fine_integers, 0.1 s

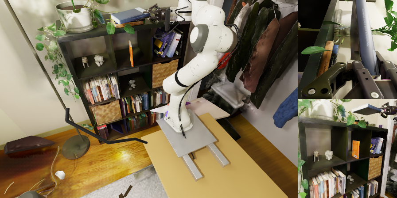R 479 39 848, 51 86 -4, -1 6 100, 26. Camera -646 505 1211, 65 -29 -70, -40 -92 0
47939,3861,84785,4942,19635,18569,2615

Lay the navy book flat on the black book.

52034,2612,84179,6376,18072,18845,4
